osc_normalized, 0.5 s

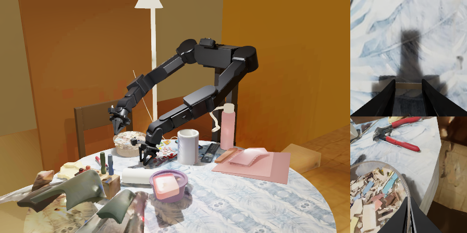R 632 -182 88, 65 31 -70, 26 -95 -18, 4. L 667 66 17, 38 -14 -91, -33 -94 0, 38. Camera 1701 1209 811, -70 -63 -34, -67 74 0

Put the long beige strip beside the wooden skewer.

[0.000, 0.000, 0.000, 0.000, 0.000, 0.000, 0.99, -0.001, -0.002, 0.001, 0.004, 0.002, 0.000, 0.01]
